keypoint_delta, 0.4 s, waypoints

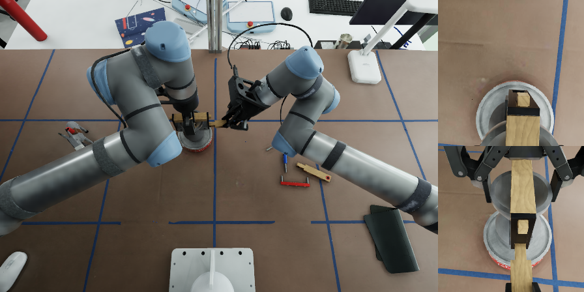R 28 581 307, -57 82 -6, -9 0 100, 25. L -90 559 298, 1 100 0, -10 0 100, 81. Camera 696, 1 94 35, 100 -1 0

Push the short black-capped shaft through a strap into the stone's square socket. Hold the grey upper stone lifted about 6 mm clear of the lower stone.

R493500500497500525502499475 L500500500504500459496500540
